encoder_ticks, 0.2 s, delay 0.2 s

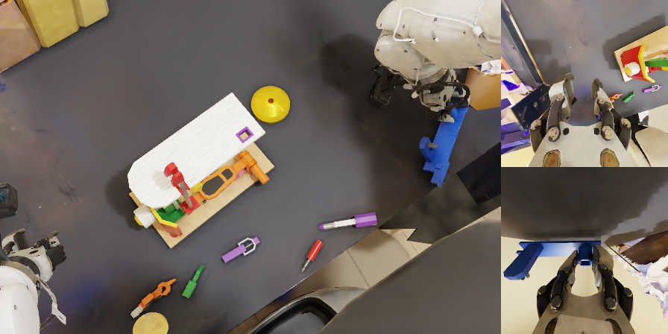R joints 24 -58 -81 -75 29 -14 64, 301 -473 42, -48 -31 -82, 53 -85 0, 26. L joints -52 -57 77 -110 -45 8 -6, 476 247 177, 47 -18 -87, -34 -94 1, 30. Camera 208 46 1001, 22 -15 -96, -56 -83 0
2316,1385,1131,1195,2373,1890,2780,26,1461,1394,2922,801,1534,2136,1976,30

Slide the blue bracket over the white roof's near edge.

2382,1394,1118,1152,2373,1891,2804,0,1461,1394,2922,801,1534,2136,1976,31
